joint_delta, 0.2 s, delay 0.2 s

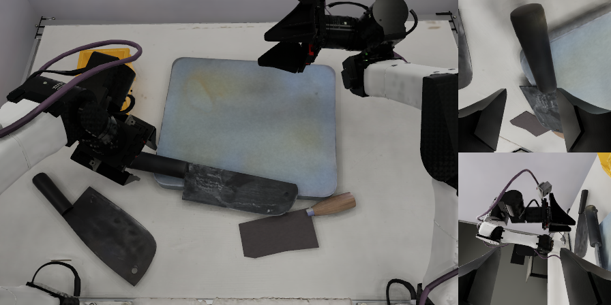R joints 10 132 86 68 -78 107, 435 -46 254, 0 100 9, 16 9 -98, 71. L joints -19 87 65 -55 -7 -79, 281 195 123, 23 5 -97, 88 -44 18, 63. Camera 1 8 736, 43 3 -90, 1 -100 -3

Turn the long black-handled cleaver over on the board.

R500500500500500500501 L401580584432423296501
